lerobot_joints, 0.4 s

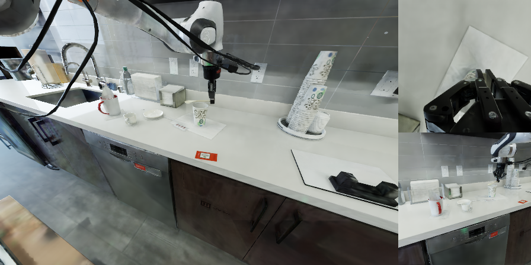R joints -22 41 4 -62 0 118 -126, 765 -271 156, 22 -5 -97, -94 -28 -20, 11. Camera 162 -456 359, 78 32 -53, 40 -91 4
{"j1.pos": -22.2, "j2.pos": 41.0, "j3.pos": 3.6, "j4.pos": -62.4, "j5.pos": -0.1, "j6.pos": 117.9, "j7.pos": -126.4, "grip.pos": 13}

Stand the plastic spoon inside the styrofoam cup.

{"j1.pos": -10.7, "j2.pos": 29.3, "j3.pos": -5.0, "j4.pos": -76.3, "j5.pos": -19.1, "j6.pos": 127.0, "j7.pos": -112.3, "grip.pos": 0}
